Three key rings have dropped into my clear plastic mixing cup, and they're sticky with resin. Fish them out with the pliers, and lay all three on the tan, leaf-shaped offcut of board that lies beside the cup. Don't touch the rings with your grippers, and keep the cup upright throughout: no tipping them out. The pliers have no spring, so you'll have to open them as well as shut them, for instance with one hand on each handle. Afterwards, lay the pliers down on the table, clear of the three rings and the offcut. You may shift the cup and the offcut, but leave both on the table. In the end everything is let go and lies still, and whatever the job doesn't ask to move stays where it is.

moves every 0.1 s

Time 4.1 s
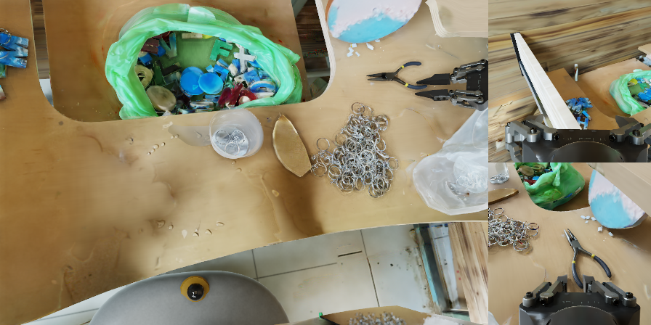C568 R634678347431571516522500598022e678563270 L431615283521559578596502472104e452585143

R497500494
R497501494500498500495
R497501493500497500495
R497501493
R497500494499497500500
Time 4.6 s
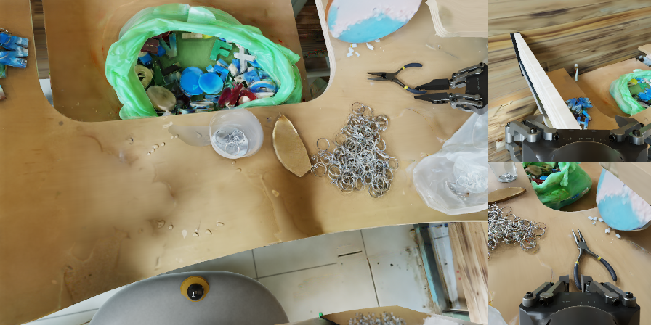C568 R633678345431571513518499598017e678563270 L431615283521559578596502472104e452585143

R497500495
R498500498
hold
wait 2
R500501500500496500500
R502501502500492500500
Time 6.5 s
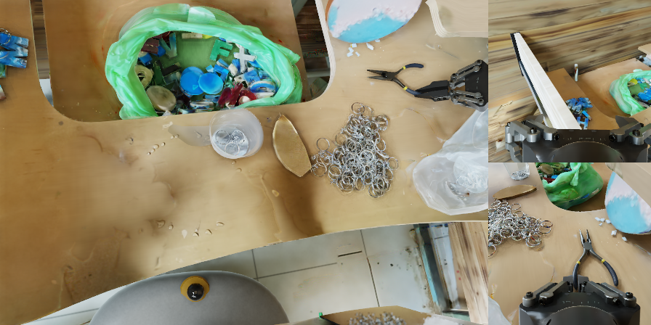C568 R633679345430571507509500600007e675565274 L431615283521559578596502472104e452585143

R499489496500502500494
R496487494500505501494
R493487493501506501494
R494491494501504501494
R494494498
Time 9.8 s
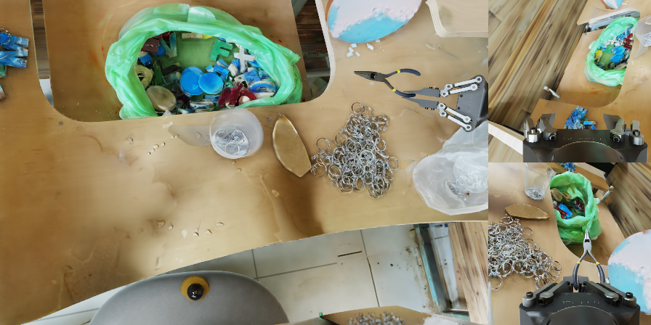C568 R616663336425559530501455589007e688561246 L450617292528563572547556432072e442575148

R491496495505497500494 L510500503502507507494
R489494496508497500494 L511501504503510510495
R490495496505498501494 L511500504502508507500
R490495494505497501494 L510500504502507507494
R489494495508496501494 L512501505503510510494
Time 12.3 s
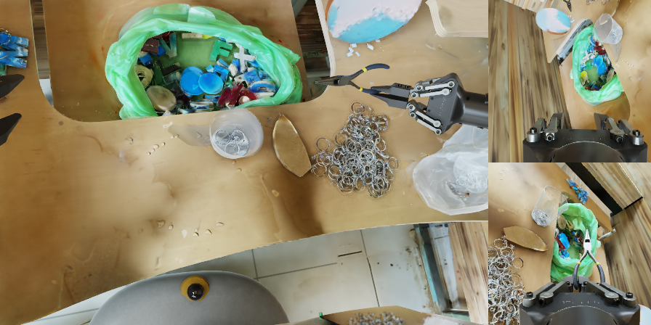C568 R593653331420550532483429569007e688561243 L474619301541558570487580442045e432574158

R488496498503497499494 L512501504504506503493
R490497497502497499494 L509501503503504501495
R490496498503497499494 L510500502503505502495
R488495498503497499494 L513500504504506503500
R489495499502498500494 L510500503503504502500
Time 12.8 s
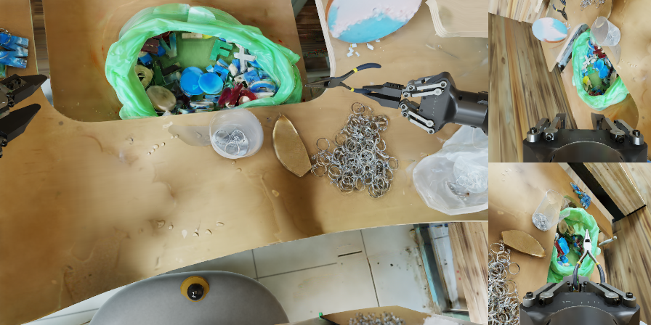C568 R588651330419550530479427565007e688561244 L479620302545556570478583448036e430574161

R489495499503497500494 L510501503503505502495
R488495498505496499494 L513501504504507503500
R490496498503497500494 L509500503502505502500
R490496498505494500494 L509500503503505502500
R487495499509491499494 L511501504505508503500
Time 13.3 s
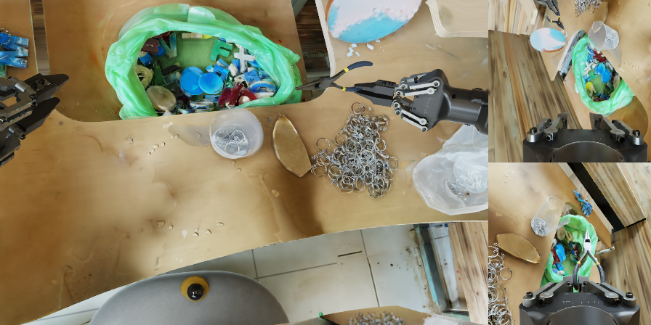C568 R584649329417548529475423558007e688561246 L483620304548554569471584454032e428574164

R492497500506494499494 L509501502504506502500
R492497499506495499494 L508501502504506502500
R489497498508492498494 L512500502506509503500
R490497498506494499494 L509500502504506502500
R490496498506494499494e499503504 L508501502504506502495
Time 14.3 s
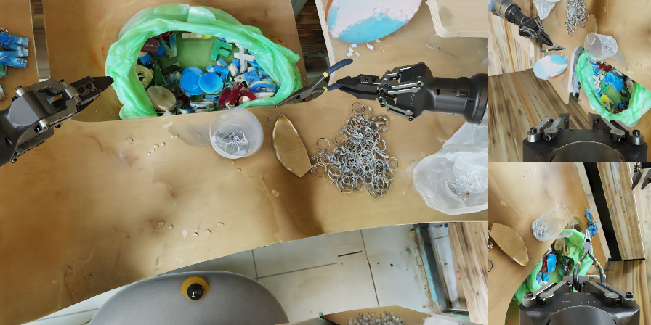C568 R574645328414546521460412527007e686561253 L494621306561548563452586482028e422573173

R490497498506494499494 L509501502504507502500
R488496498509492499494 L512501503506509503500e491491516
R491496499506494499494 L508500502504506502500e493491512
R492497499506495499494 L507502501504506502500
R489496498508492498494 L511501503507509504500
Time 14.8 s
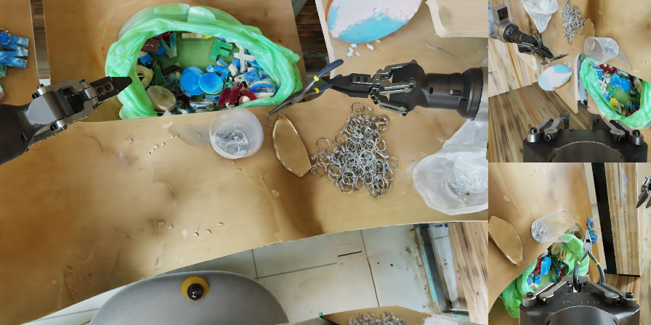C568 R569643327412545516456411512007e685561256 L499621307567545559446584496028e419570179

R490496499506494499494 L509502502504507502500
R491496499506494499494 L508501502504506502495
R489496499509492498494 L511502502506509504495
R491496501506495499494e495494511 L509500502504507502500
R491495501506495499494e495493511 L508500503504506502500
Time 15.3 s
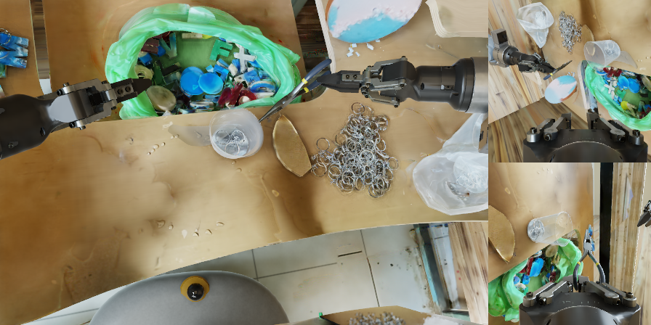C568 R565641326412546512454411496007e683560260 L504621308572544553443581511023e416569186

R489496498509492498494 L511501503506509503500
R491496499507494499494 L509500502505506502500
R491496499507493499494 L507501503504506503500
R489496498510489498494 L511501502506509504500
R492496501507492499494 L508501502504507502500
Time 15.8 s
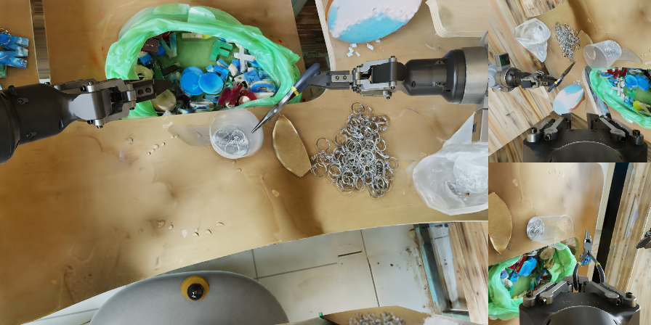C568 R560639325412547506454415476007e680558265 L510621309577543547441576527023e414566195

R493497501508492499494 L507501502504508503500
R492497499511489498494 L511501503507512505500
R492496501508492499494e492490513 L509500502505508503500
R493496502508492498494e491488514 L507500503504509503500
R492498500511489497494 L511501502506513505500
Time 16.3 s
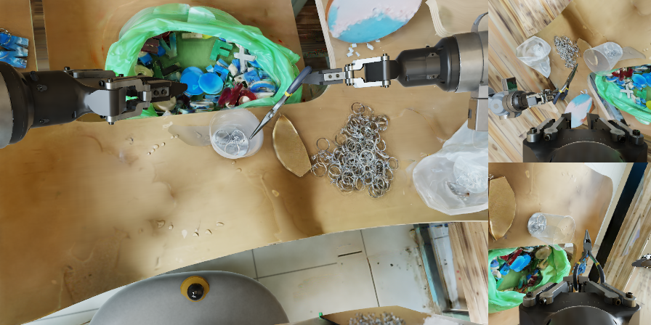C568 R557638324413548499456420459007e678555270 L514622309581544538442571541023e412564204

R493496501508492498494 L507500503504509504500
R493497501508492498494 L507500503504509504500
R491496499511489498494 L511501502507514505500
R492496500507492499494 L508499503505509503500
R492496501508492499494e491490512 L507500504504508503500
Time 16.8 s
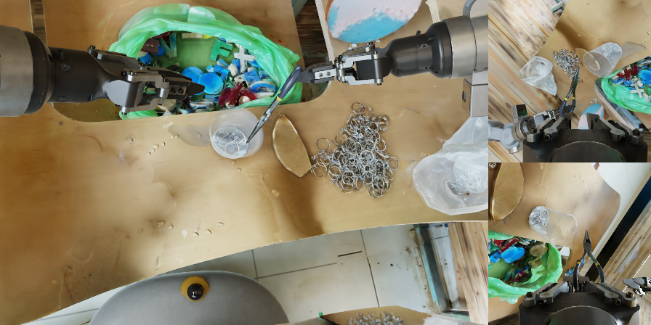C568 R552636323415552493463430438007e674553275 L519622310584548525448561560023e412560217

R491497500511488497494e488488514 L511500503506513505500
R493496500508492498494 L509499503505510504500
R493496501508492499494 L507499504505509504500
R492498499510489498494 L510500502506513505500
R492496501508492498494 L509498503505509503500
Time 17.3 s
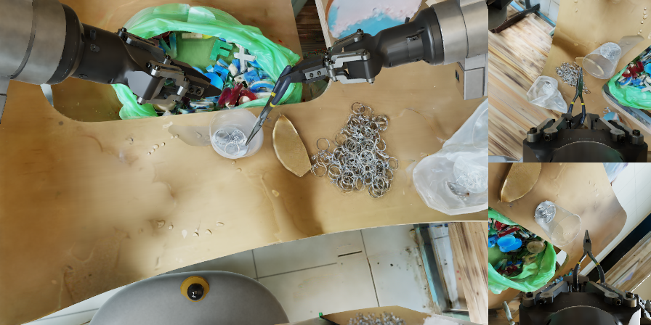C568 R548635322419556487473443422007e669549280 L525623310584553512457551575023e413556230

R493496502507493499494 L507499504505508503500
R492497500509491498494 L508501502505511504500
R491496500509491498494 L509499503505510504500
R492495500508492499494 L507500504505509504500
R493497499507492499494 L508499502504509503500
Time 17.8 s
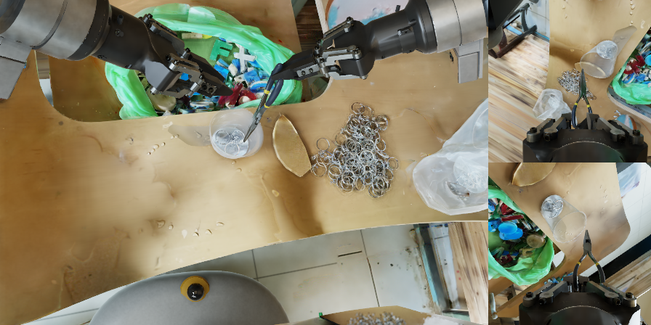C568 R545633322422561483484455412007e666547284 L529623311581558502468542585023e416552240

R493497500507493499494 L508499503504508503500
R494497501506494499494 L506499503504507503500
R495497500506494499494 L506499502504507502500
R495498501506494499494 L505499502503506502500e508488514
R495498501505495499494 L505500502503505502500e508487513
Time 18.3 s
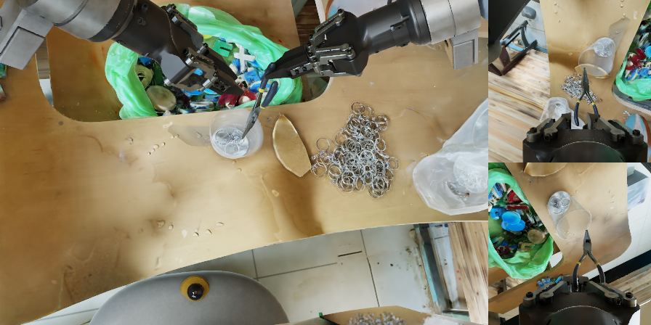C568 R542632321425564482493465407007e663544286 L532623312579562496477535591023e420548247

R496498500504495499494 L504499502503505502500
R496497500504495499494 L504500501502506502500
R496498501504496499494 L504500501502505502500
R496498501505496500494 L504500502503505502500
R496498501505496500494 L504499502503505502500
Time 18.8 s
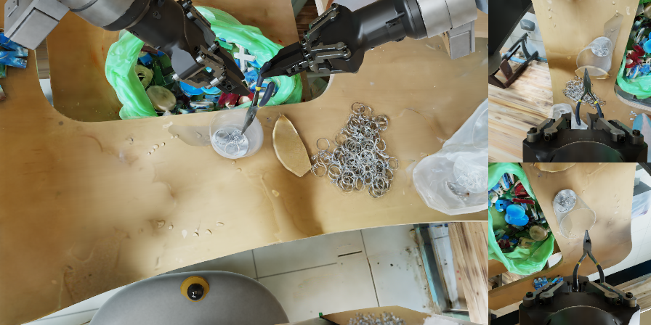C568 R541632321428566481499472404007e660543288 L534623312576565491484531594023e423545252

R495498499504495499494e493492504 L505499502503505502500
R494498498504495499494e492491505 L505499502503505502500
R496499500504495499494 L505499501502505502500
R497499500504496499494 L505499501502505502500
R497499501504497499494 L503499502502504501500
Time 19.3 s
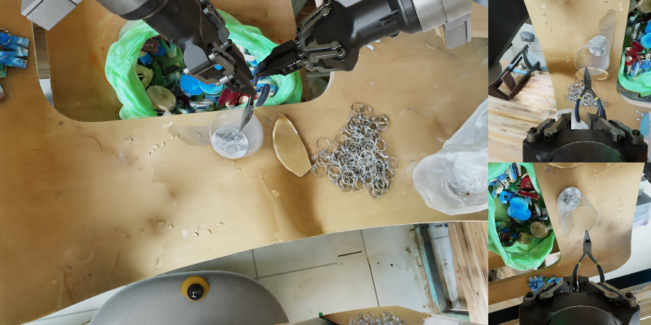C568 R539631321430569480506478403007e658540289 L536624312572568487492527596023e426543257

L501499502
hold
hold
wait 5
L504503498
L507507496501500500500
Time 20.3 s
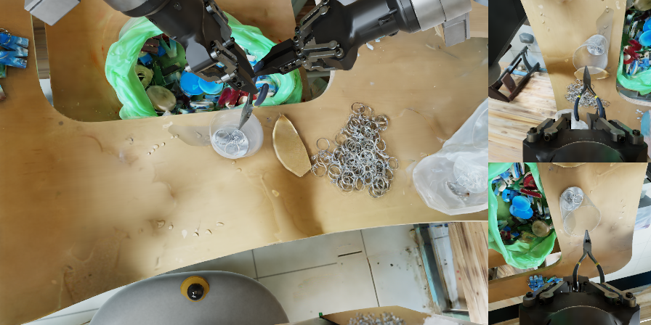C568 R538631321431569480507480402007e657539290 L537624313572568488492526596023e426543258

L509509495
L508508494
L508507496
L508507497
L508507498
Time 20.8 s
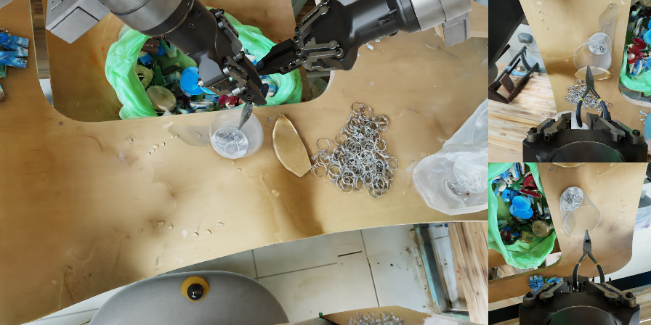C568 R538631321431569480507480402007e657539290 L541628311572568488493525597023e427544260

L507507498
L504504498
L502501498
L501500499501500500477
L501500500501500500477
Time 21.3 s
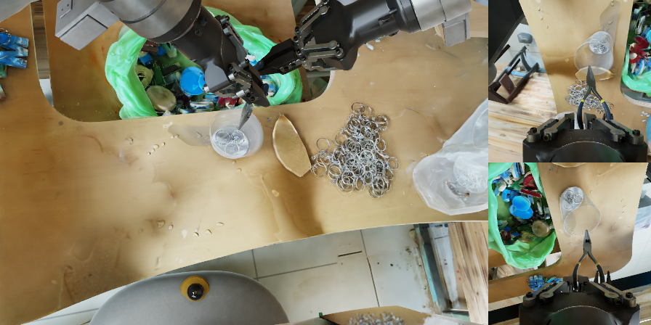C568 R538631321431569480507480402007e657539289 L543629310572568488493525597011e428545261

L500500500500500500486
L500500501500500500493
L500500501500500500493
L500500500500500500493
R502505499500503500494 L500505497505504500493
R503509498500507499494 L500510494510507500493
R503509495499507499494 L500509491508506499493
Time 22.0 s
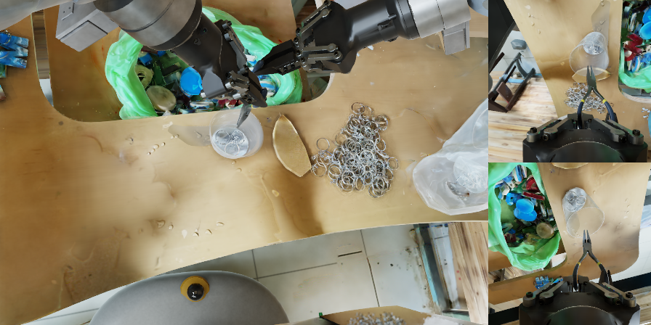C568 R539632322430570485501481402007e659540288 L542631309571569489499516599008e427545260

R503510494499506500494 L499510491507506499493
R503511496500507500494 L499512493509508499493
R503510495500506500494 L499511493507506500493
R502510495501505499494 L498511494504505500493
R501512496503506499494 L498513496504506499493
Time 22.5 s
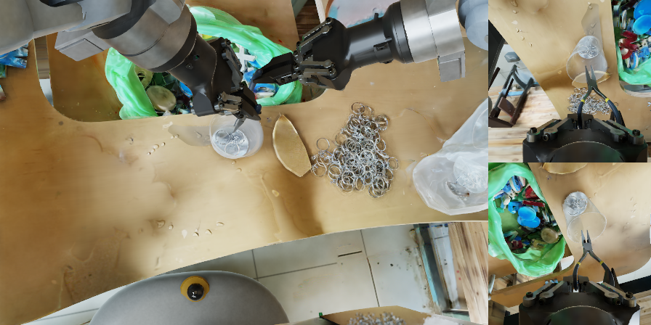C568 R540637321429570495491484402007e663542286 L542636307571570491510503599008e426547259

R501510495502504499494 L499510497502504499493
R501509495501503500494 L499509497502503500493
R501509497502504500494 L498510498503504500493
R501510496502504500494 L498510497502504500493
R500509496502504500494 L498509498502504500493
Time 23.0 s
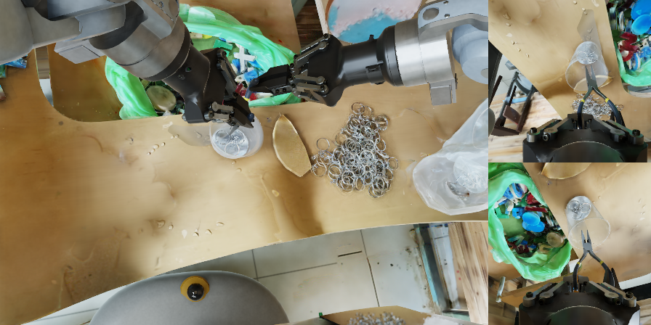C568 R540641320429570504483489402007e665544284 L541641306570570489517499599008e427548260

R500508497502504500494 L498509498503504500493
R501508495502503499494 L499509497502504500493
R501507496501503499494 L499508497502503500493
R500507496 L499507498501503500493
R500507496500502500494 L499506498
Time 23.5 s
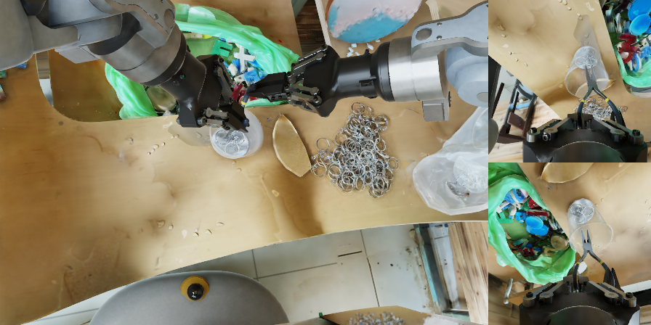C568 R540644320430571510478492403007e665546284 L540645306570570488522495597008e427549261

R500506497 L498506498501501500493
R500506496501501500494 L499506498
R500506497 L499506499501501499493
R500506497500501500494 L499505499
R500505498 L498505499501501500493
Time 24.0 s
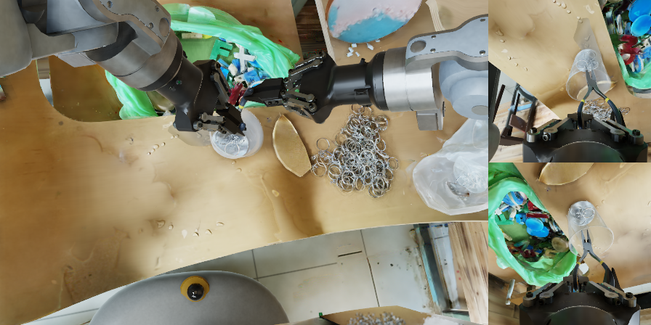C568 R539646319430571512476494403007e665547284 L540647305570570487524493597008e427551262

R500505497500502500494 L498505499
R500506497 L498506499501502500493
R500506496500501500494 L498506498
R500506497 L498506499
R499506497501501500494 L498506499500501500493
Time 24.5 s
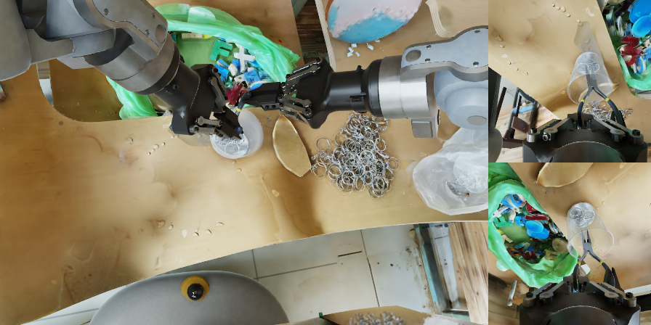C568 R539648319430570514475495403007e665548284 L539649304570570487526492596008e427551262

R500505498 L498505500
R500504497 L499503499
R500502498 L499502499
R501502498
R501502498
R501502498
R501502499
R501501499
R501503498 L500502500
R501504497500500499494 L501504499
R502505496 L501505499499500501493
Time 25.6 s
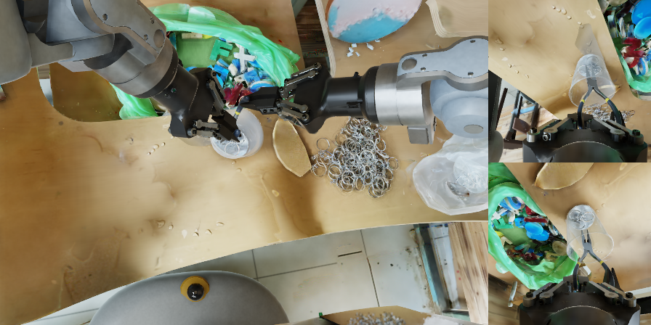C568 R539649318431570516474496404007e665549285 L539651304570570486527492596008e427552263

R501505496501500499494 L501504499
R500506498 L500505500
R500506499 L500506500
R501506500 L500505501
R500505501 L500504502
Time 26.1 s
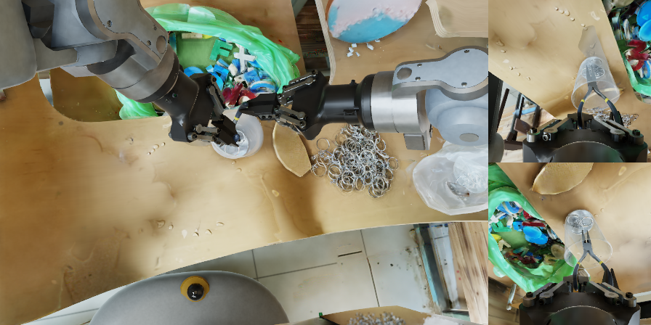C568 R539652317431571516474497404007e665550285 L539653303569570485527493596008e428553264

R500504501 L500503502
R500503501 L500502502
R500501500502500499494 L501501503498500501493
R500500499505500499494 L501500505496500501493
R500499498505500499494 L501499505495500501493
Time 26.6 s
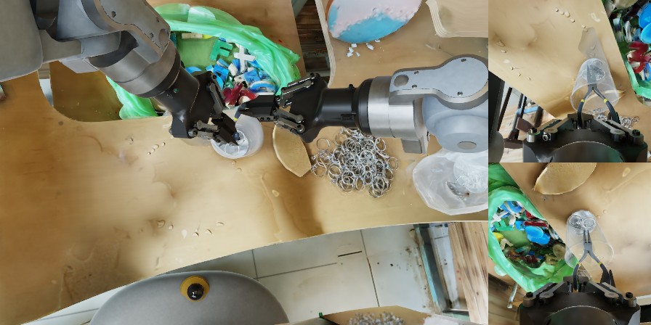C568 R539653317432570519474501403007e665551286 L539654304569570482528497596008e430553266

R499499497504500499494 L501499504495499502493
R499500497 L501500504
R499500497 L501500504
R499500497 L500500504
R499499497 L500499504
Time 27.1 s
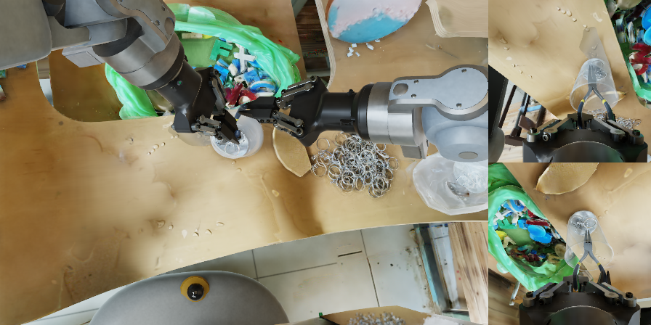C568 R539653316432570522473504404007e665551286 L540654304568571480527501596008e431553268

R499499497 L500499503
R499499497 L500499503
R499498497 L500498503
R499498497 L501498503
R499497497 L501497503
R500497497 L500497503
R500492497 L501492502
R501488496 L502488501
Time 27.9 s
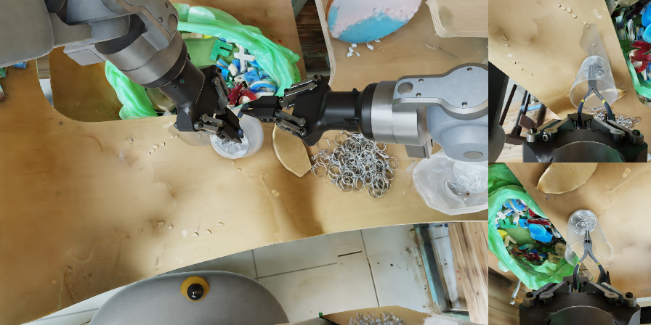C568 R540650316433570522473505404007e666550284 L540651304568571479527502596008e431552268

R501486496 L503486501
R501486495500499500494 L503486500501499499493
R501486495500497500494 L503486500501497499493
R501486495500496500494 L503486500501496500493
R501487496500497500494 L503486501501497500493
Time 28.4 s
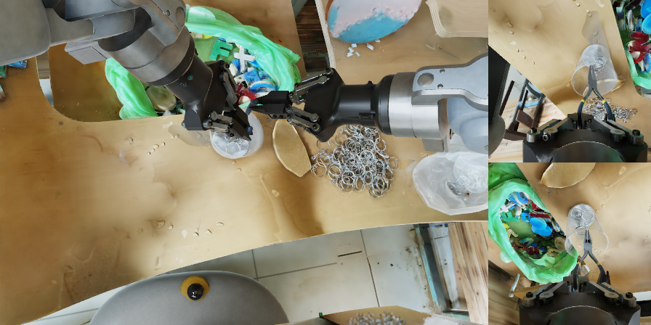C568 R541644315432571520476505403007e669547280 L542645303568571482524501597008e429549265

R501487496500497500494 L503486501501497500493
R501487495499497500494 L503486500501496500493
R501486495499496500494 L503486500501496500493
R501487496500496500494 L503486500501497500493
R502487497500497500494 L503486502501497500493
